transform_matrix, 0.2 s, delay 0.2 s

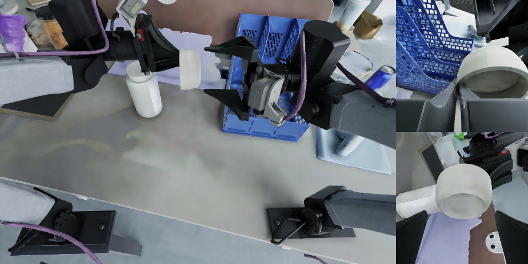R 251 -44 284, -1 100 -1, 31 1 95, 87. L 298 12 284, 4 -100 2, -100 -4 2, 3. Camera -85 -5 555, 56 -3 -83, -3 -100 2
right matrix: -0.949 0.314 -0.007 0.251 -0.004 0.011 1.000 -0.044 0.314 0.949 -0.009 0.284; gripper: 0.087
left matrix: 0.017 -0.999 0.044 0.298 0.022 -0.043 -0.999 0.012 1.000 0.018 0.021 0.284; gripper: 0.003

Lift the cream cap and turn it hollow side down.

right matrix: -0.949 0.314 0.000 0.254 0.001 0.005 1.000 -0.034 0.314 0.949 -0.005 0.285
left matrix: 0.014 -0.999 0.043 0.298 0.023 -0.043 -0.999 0.012 1.000 0.015 0.022 0.284; gripper: 0.000
